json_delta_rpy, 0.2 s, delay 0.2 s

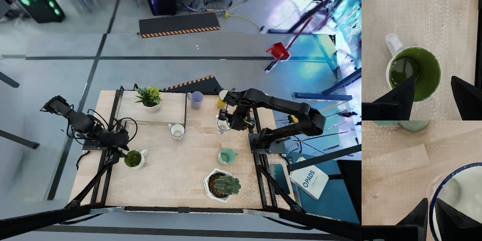R 68 -263 148, -22 9 -97, 28 96 3, 7. L -102 292 185, -29 -46 -84, -92 -10 37, 36. Camera -253 20 932, 41 0 -91, 2 -100 0

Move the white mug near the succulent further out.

{"right": {"position": {"x": 5.6, "y": -17.7, "z": -2.2}, "rotation": {"roll": -0.2, "pitch": 0.1, "yaw": 0.2}, "grip": 0.00}, "left": {"grip": 0.46}}
